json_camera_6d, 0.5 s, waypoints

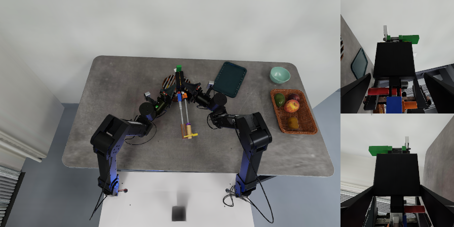R 66 -129 945, -83 -54 14, -4 31 95, 76. L 18 -114 936, 64 -73 26, 5 -30 -95, 86. Camera 979, 2 -49 -87
{"right": {"position": [0.066, -0.129, 0.945], "rotation": [0.560, -0.781, 0.277, -0.041, 0.308, 0.951], "gripper": 0.076}, "left": {"position": [0.018, -0.114, 0.936], "rotation": [-0.771, -0.618, 0.155, 0.045, -0.296, -0.954], "gripper": 0.086}}

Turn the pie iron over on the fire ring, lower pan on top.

{"right": {"position": [0.066, -0.129, 0.946], "rotation": [0.564, -0.778, 0.276, -0.038, 0.309, 0.950], "gripper": 0.035}, "left": {"position": [0.017, -0.116, 0.942], "rotation": [-0.759, -0.623, 0.191, 0.011, -0.305, -0.952], "gripper": 0.088}}
